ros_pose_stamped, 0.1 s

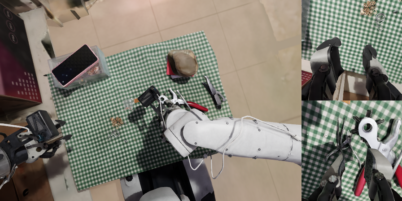R 347 -115 69, 25 10 -96, 42 -91 2, 30. L 379 211 208, 13 -48 -86, -97 -26 0, 30. Camera 374 -71 683, 3 0 -100, -29 -96 -1
right_pose: {position: {x: 0.3468, y: -0.1150, z: 0.0692}, orientation: {x: -0.967, y: -0.216, z: -0.135, w: 0.021}}
right_gripper: {position: 0.0303}
left_pose: {position: {x: 0.3791, y: 0.2115, z: 0.2079}, orientation: {x: 0.767, y: -0.587, z: 0.207, w: 0.157}}
left_gripper: {position: 0.0301}

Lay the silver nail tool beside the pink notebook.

right_pose: {position: {x: 0.3487, y: -0.1028, z: 0.0661}, orientation: {x: -0.969, y: -0.215, z: -0.122, w: 0.024}}
right_gripper: {position: 0.0299}
left_pose: {position: {x: 0.3792, y: 0.2113, z: 0.2080}, orientation: {x: 0.767, y: -0.587, z: 0.207, w: 0.157}}
left_gripper: {position: 0.0302}
